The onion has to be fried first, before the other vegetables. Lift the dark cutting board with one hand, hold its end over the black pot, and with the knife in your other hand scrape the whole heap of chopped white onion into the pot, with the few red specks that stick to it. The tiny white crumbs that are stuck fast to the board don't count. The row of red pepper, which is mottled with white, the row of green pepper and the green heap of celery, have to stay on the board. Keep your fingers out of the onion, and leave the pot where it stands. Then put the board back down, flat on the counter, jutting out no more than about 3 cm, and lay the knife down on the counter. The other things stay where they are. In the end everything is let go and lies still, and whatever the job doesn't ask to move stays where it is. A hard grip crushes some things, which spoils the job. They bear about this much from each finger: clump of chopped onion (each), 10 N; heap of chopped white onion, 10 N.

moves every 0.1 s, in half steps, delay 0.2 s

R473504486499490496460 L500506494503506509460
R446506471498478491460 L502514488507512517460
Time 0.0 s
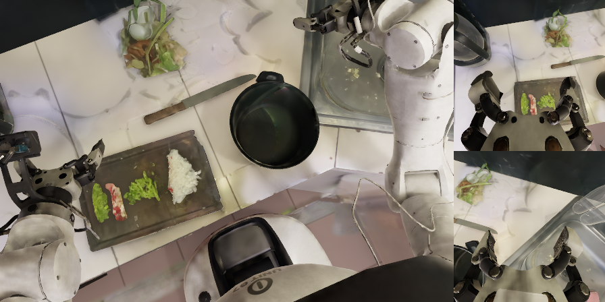C579 R545655360447558562576498566121e599666263 L425647280482556581598500522120e422661167

R440506469498476491460e525478516 L501522482507512517460
R440504471500478492461e532472518 L499522481507512519466e499482429
R444510471500478487473 L499522481507512519478e497476428
R442508470499478489487 L501524482505512518490
R440506471498476491500e510472524 L501524482505512518500
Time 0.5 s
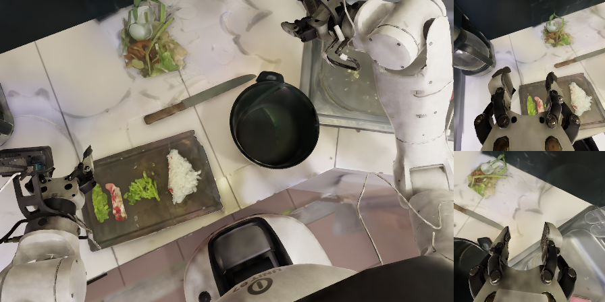C579 R531657352441563551561493579053e602662266 L425650277483545588598515512058e423659154

R436506468498474491500e514466529 L502522480507514519500
R449508474501478490500 L499522481506512516500
R442506472501478490500 L500524479505510518500
R436506468499476489500e489470530 L502522480508512521500
R438504469498478491500e497464530 L504524480506512516500
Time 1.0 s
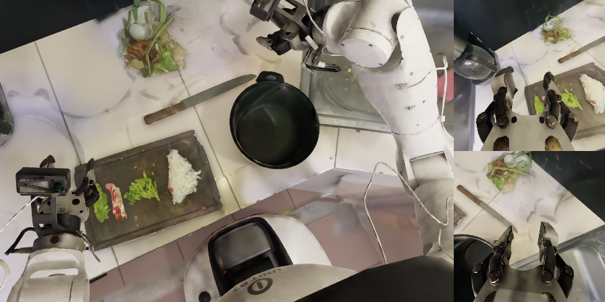C579 R518658345438568539544490589051e601657272 L426653274486536592595530503056e426655141

R447506474501478490500 L503526478506512516500
R438508469501476490500 L503522478507514519500
R440506469498478491500 L504524478505512518500
R440508469498476491500e479462529 L505522476505510518500
R440514469498476491500e482456532 L510524474507512519500
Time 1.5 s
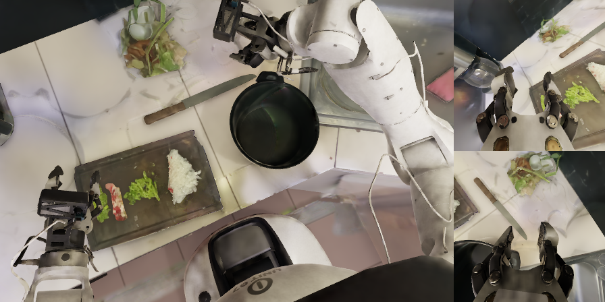C579 R502661337437574525524487596051e595651278 L427657269492526596588547495056e429649130

R451516475501478490500 L507524475506512516500
R448518472499478489500 L508524473506512516500
R443524468499476489500 L511520470506514521500
R447524469498478491500e469466520 L511522472505512518500
R450530470498478491500e473462519 L511520472506510516500
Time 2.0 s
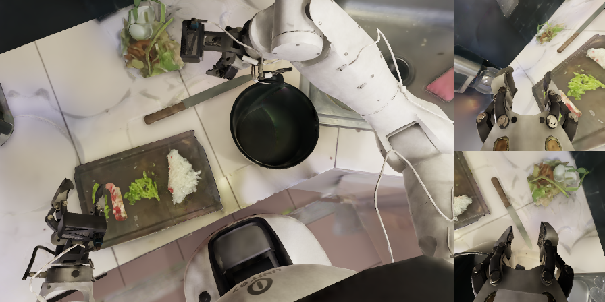C579 R487666328440580510499487599051e586644284 L430660263500516599576564489056e432642122

R455536476502476488500 L514520469507512519500
R454538472499478489500 L514520469506512516500
R452538471498478491500 L514520467506512516500
R454544472498478491500e454474507 L517518465507512519500
R453544469498478491500e454470507 L517518465507510517500
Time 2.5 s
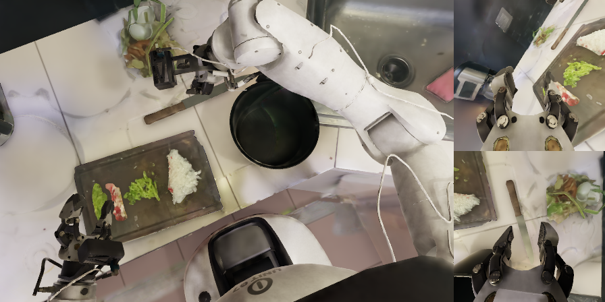C579 R476674322446584498480489597051e576640286 L434664257509510599565575487056e434637117

R459546475502478488500 L517518465507510517500
R454546472499478489500 L517518463507512519500
R455546470498478491500 L517518463507512519500
R474526484499488496500 L521520458508514521500
R491506495e491480503 L528522450510516524500
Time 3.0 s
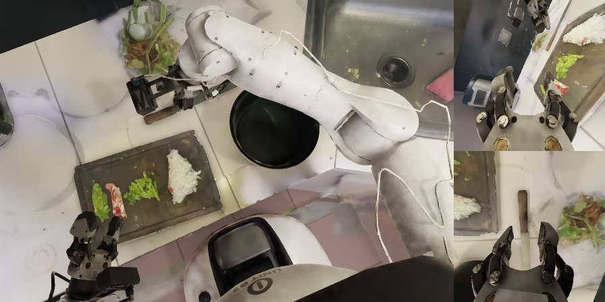C579 R465686314455588487459493591051e564635286 L439667248519504598549586487056e437633113

Re503476509 L531528447511518526500
R503498505 L533530445510518528500
R501500502 L537534446509516526500
L543536448510516524500
L530528463506510514500
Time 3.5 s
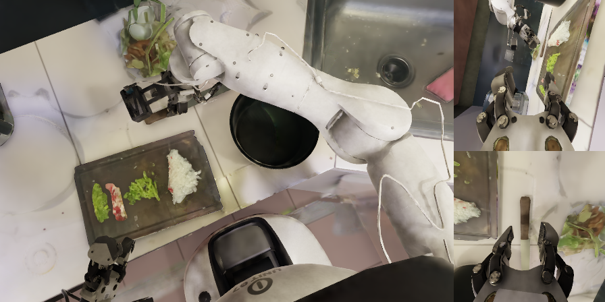C579 R462687313456589486456493590051e560632286 L448672234535500594521597492056e439629110

L529528467505510512500
Re503484505 L541534460507512517500
Re502482507 L544538459507512517500
R504500507 L534544471505508512500
L524546482502504507500
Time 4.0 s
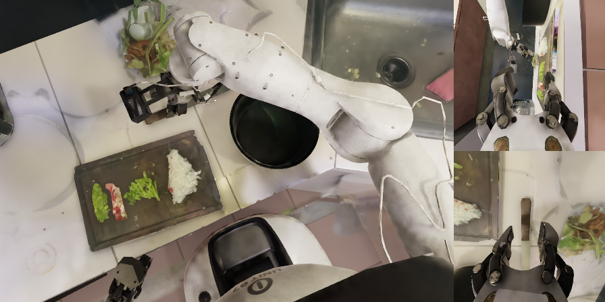C579 R462688312456589485456494590051e560632286 L457679225545500589506600498056e443629109

L520540489503504505500
L512526493e527526502
L507524498e529526502
Re501484504 L501524502
Re501482504 L501522502
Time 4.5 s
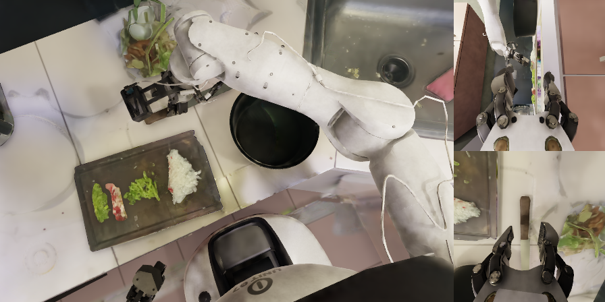C579 R463688313457589485456493590051e560630287 L463689221549500587500600500056e447635110

L502516501
L504514501
L504512501e522518503
L502512501e524518503
L497512503
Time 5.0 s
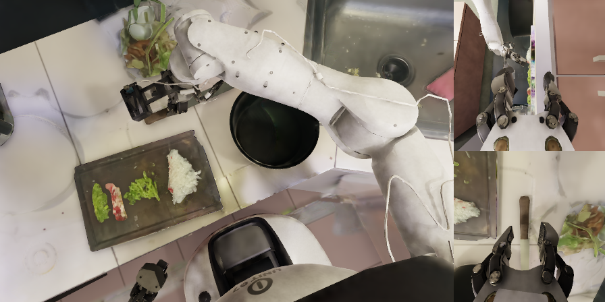C579 R462688313457589486456493590051e560629287 L464693221549500587500600500056e449638111

L499512502
Re501486504 L502506501
Re501486504
hold
hold
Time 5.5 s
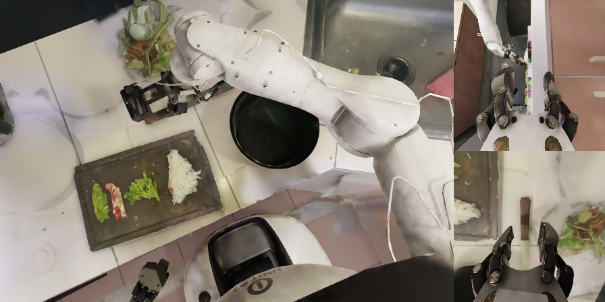C579 R462688313456589485456493590051e561628288 L464695221549500587500600500056e452641111

hold
hold
hold
hold
hold
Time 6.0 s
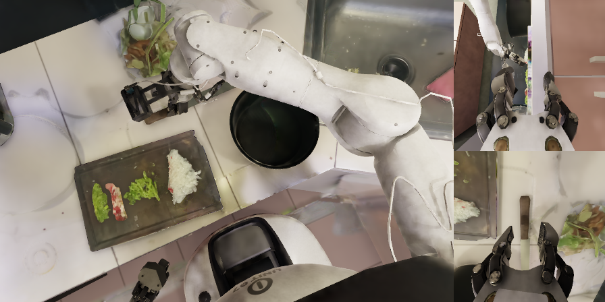C579 R463688313457589485456493590051e561627288 L464695221549500587500600500056e452641111

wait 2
R502514499500498500493
R505524497500498500493
R507526496
R506524495
R504520495
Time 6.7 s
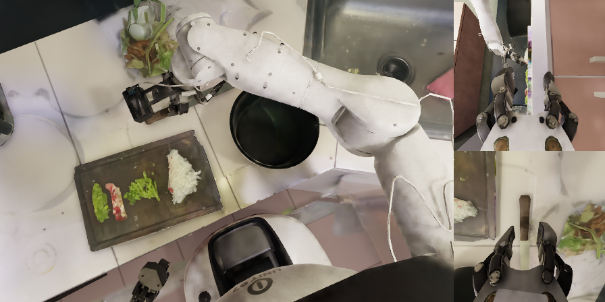C579 R463691313457589485456493589045e561628288 L464695221549500587500600500056e452641111

R504520495
R503518497
R503516497e499492502
R502516499e498490501
R503512503
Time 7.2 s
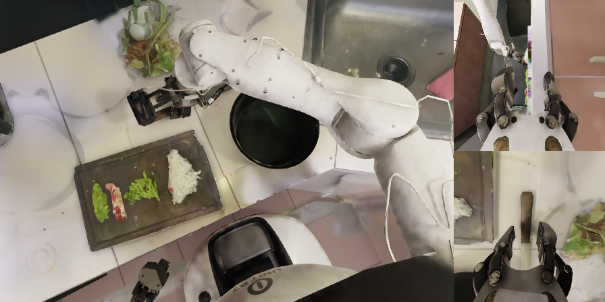C579 R464694312456589485456493589044e562630287 L464695221549500587500600500056e452641111

R502508501501498498460
R499504498500498500460
R499502498500498500469
R499500498500500500479
R499500498500500500478
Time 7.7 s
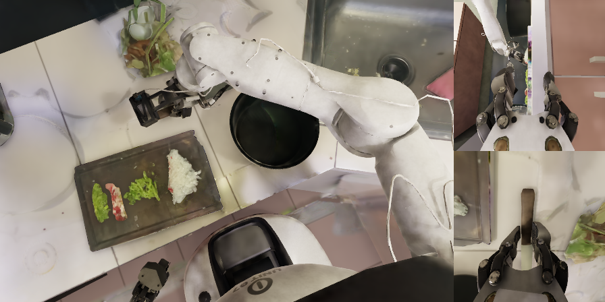C579 R464696312457589485455493589022e561629287 L464695221549500587500600500056e452641111

R499502498500500500478
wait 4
R481492486
R461482476500504500490
R449478468500506500490
R448478472500506500490
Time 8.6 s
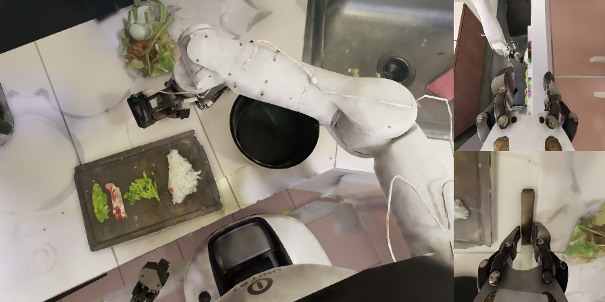C579 R461696310457589485456494590022e559629287 L464695221549500587500600500056e452641111

R448490472498506499490
R445498473498508499490
R444504471496508499490
R445508467496506499490
R447510469496508499490
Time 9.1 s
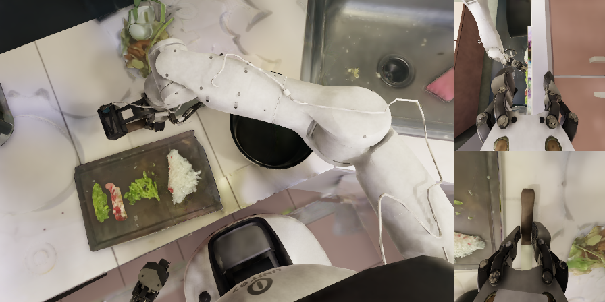C579 R447694302457589487462496593022e547628282 L464695221549500587500600500056e452641111

R447510469496508499490
R460506465492506498490
R472504460489504497490
R494502465489502497490
R507500462490502497490
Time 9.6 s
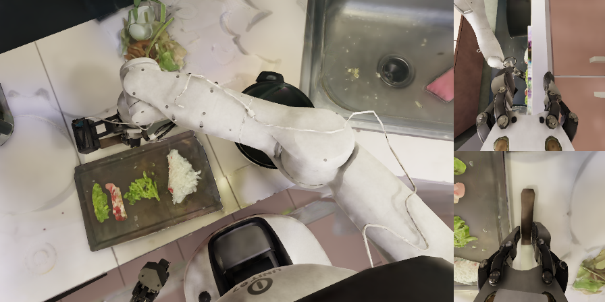C579 R436696293458589484467502595022e536628275 L464695221549500587500600500056e452641111

R515500465492500498490
R515500458494498498490
R513500456494498498490
R515500457
R515502457496498499490
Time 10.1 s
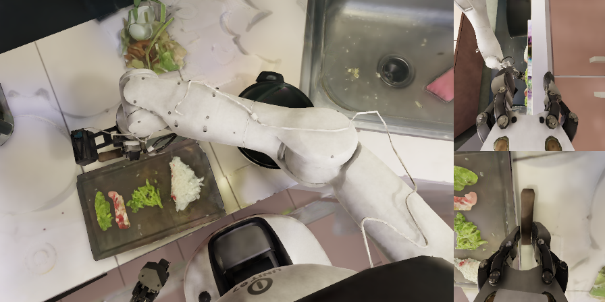C579 R438696284459589479469508595022e539631276 L464695221549500587500600500056e452641111

R515502457494500498490
R514502460
R512502466496498499490
R510502474e509516498
R507502483e505514497
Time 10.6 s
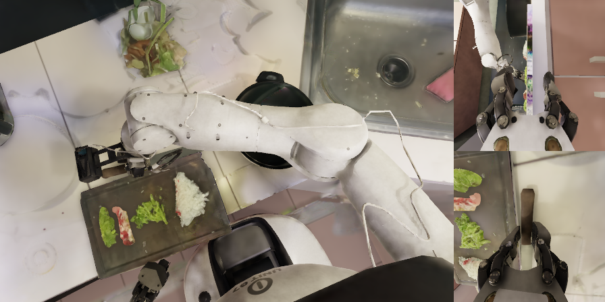C579 R441696275460588476469511594022e544633278 L464695221549500587500600500056e452641111

R505502485
R507502485496500499490
R507502483
R507502483
R507500483
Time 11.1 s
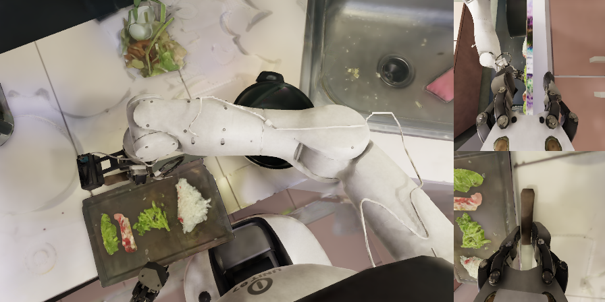C579 R443696271460588475469513594022e545635278 L464695221549500587500600500056e452641111

R507502485
R504502493
R503502497
hold
hold
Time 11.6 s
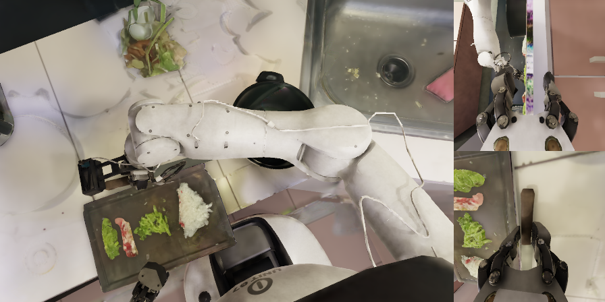C579 R443696269460588474469513594022e546636279 L464695221549500587500600500056e452641111

R502502499
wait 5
L503502503500500500488
L509502505500498500488
L510502507500498500492
L510500507
L507498506e523508501
L503498505500498500460e521506500
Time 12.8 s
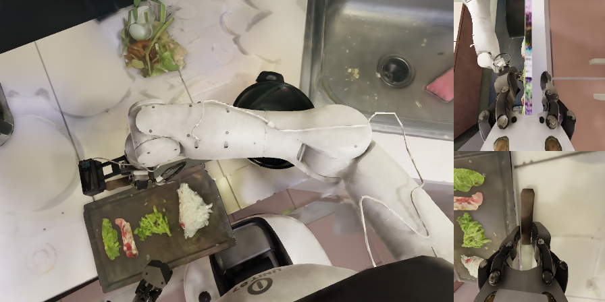C579 R444696269461588474468513594022e546636279 L466696222548500587500600500044e454642111

L497498503502496501460
L498500501500498500469
L498502499500500500487
L498500501500500500486
L498500501500500500486
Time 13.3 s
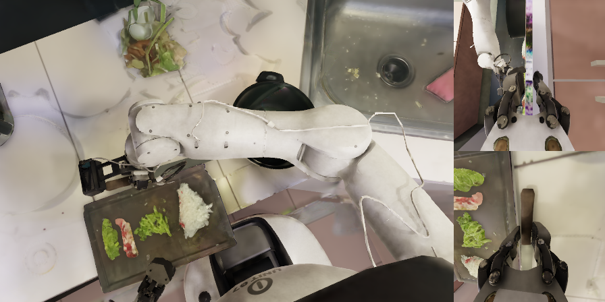C579 R444696269461588474468514594022e546636279 L466696223548500588500600501014e457643111

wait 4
R490480520496504499490 L498490501502498501490
R480462540496506499490 L498482501506496502490
R478462539499506502490 L498482501506496502490
R483450530496512501490 L501472504508498502490
R488438528492518500490 L500464508508498502490
R484428533493518502490 L501462511508498500490
R489428528491518502490 L502460515508500500490e515500498
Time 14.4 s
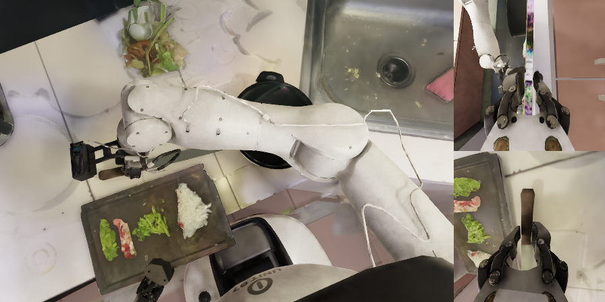C579 R441689275461588472475519595022e543632278 L466693223546499589499600502014e458642110

R493422523489522501490 L500454521506500500490e513500498
R495418524491522502490e506456514 L497448524
R497444518496514501490e507462512 L497460516
R503440526494520500490 L500454521
R508420530485530502490 L500442529
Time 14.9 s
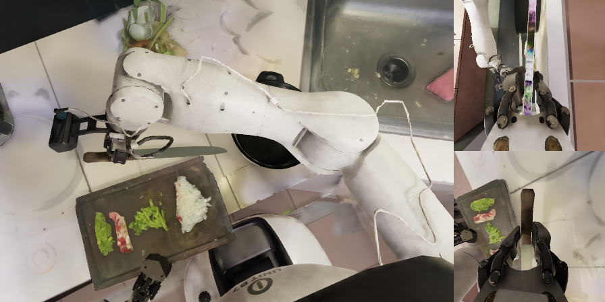C579 R440671280457586472492528596022e544624281 L465685227545497589499600503014e459641109

R516412538484534506490 L498426535508500502490
R523422536486534506490 L498428535506502502490
R533436537486534506490e558480530 L500428535
R535440536484534506490e563480527 L504428537506500502490
R540450541486536506490 L509430538508500502490
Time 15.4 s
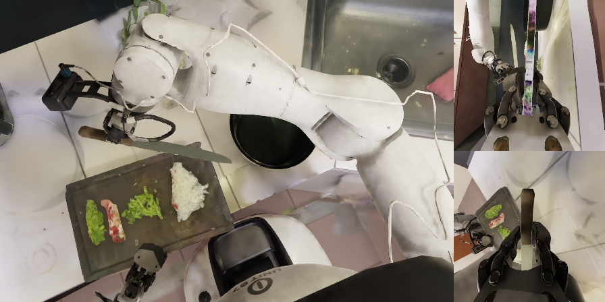C579 R444656286448581472517541590022e551621285 L464674234545499589499600502014e457640109

R538454539487534509490 L515434540508502500490e476508510
R540462539486534511490 L525440543508502500490e475516515
R542468540484534510490 L533446543506502500490
R544476542486534512490 L541456544506502500490
R543480544488536513490 L546462543508502500490
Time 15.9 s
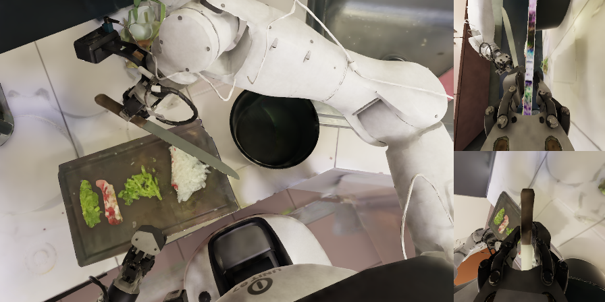C579 R456645296436574480542556571022e569622290 L468662244545499589499600502014e453643112

R546488543486536512490 L551470540508502500490
R546490543488534513490 L551472540508502500490e480534532
R542496546487534515490 L551476538507502498490e475532534
R541498546489534516490 L556478538507504498490
R525500528493522508490 L535478521507502498490
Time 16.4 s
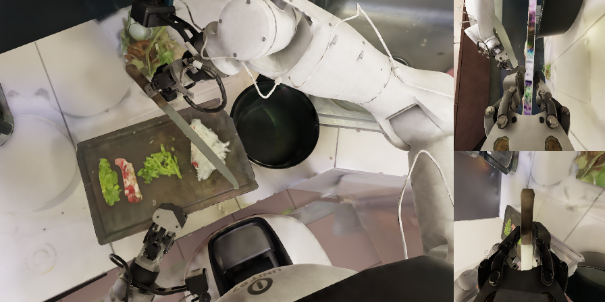C579 R467642307424564494554569548022e584630289 L479660255544499590498600502014e450650119

R520500525495518509490 L527478521507500498490e478516525
R518500530497522511490 L530482524506500500490e470516529
R523506534495522509490e531520486 L535482521506504500490
R513502519496512505490e521504494 L521482513506502500490
R511500520499512504490 L507480506506500500490e473498513
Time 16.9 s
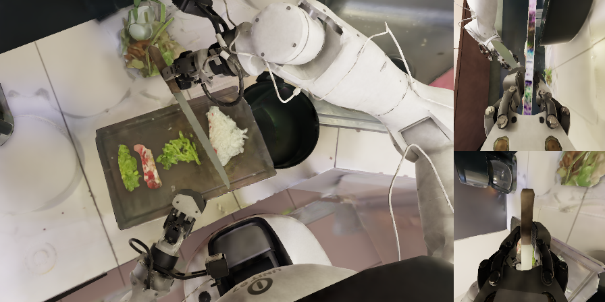C579 R473644314418557505556576532022e592638286 L487660260545499589498600502014e445655125

R509502519498512506490 L503482503e461490511
R511502518498512506490 L504480499506502500490
R509500517498510506490 L504480499507502498490
R506498514498508506490 L502480501507502498490
R508498515501510504490e515496498 L502482501e472492510
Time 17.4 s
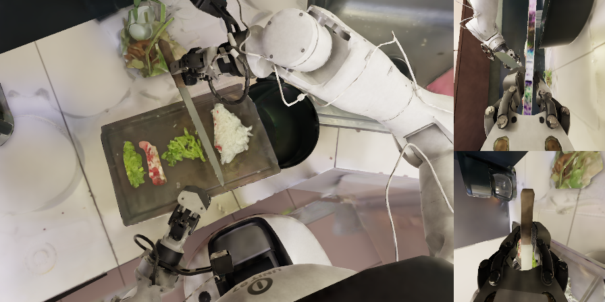C579 R475646317417555511556579526022e595641284 L488659261545498589498600503014e441655127

R508498515501510504490e517494499 L502486501e466488510
R508498515501508502490 L504492499
R505496512 L502494499
R502494507
R502492507
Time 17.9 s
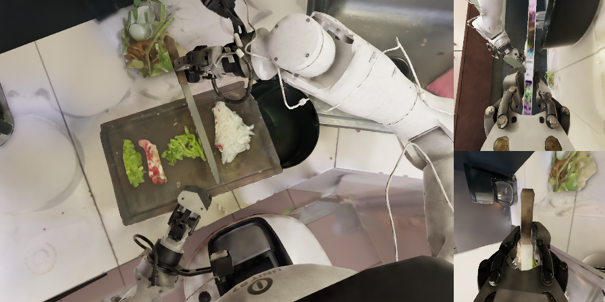C579 R476647319416553515555581522022e597642283 L488658261546496589499600505014e438654128

R502492507
R502494507
R500494506
R501494504
R501496504
